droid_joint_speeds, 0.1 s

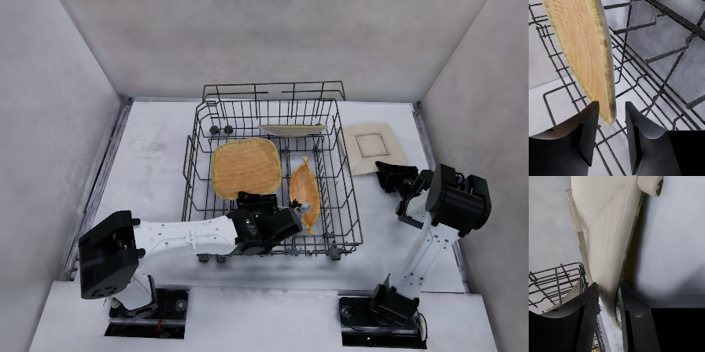R joints -25 127 43 61 -31 78, 455 -384 17, 93 14 -34, -33 -5 -94, 20. L joints -68 97 63 -31 -55 26, 259 57 147, 85 8 -52, -51 -11 -85, 28. Camera -89 -16 873, 50 3 -86, 3 -100 -1

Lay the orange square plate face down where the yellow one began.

[0.00, 0.00, 0.00, 0.00, 0.00, 0.00, 1.00, 0.12, 0.03, -0.07, 0.09, 0.05, 0.09, 0.70]
